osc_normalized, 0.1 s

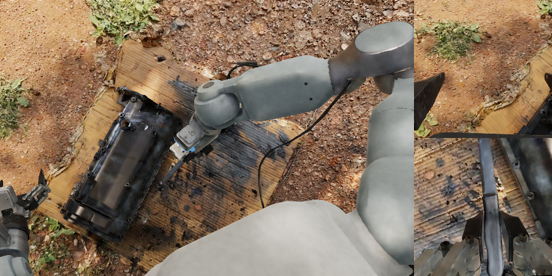R 297 -15 143, -11 31 -94, 94 33 0, 18. L 408 387 234, 79 -15 -60, -16 -99 4, 101. Camera 124 9 1341, 16 -7 -98, -41 -91 0

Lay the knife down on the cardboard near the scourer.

[-0.058, -0.113, -0.091, -0.012, 0.001, -0.024, 1.00, 0.000, 0.000, 0.000, 0.000, 0.000, 0.000, -1.00]
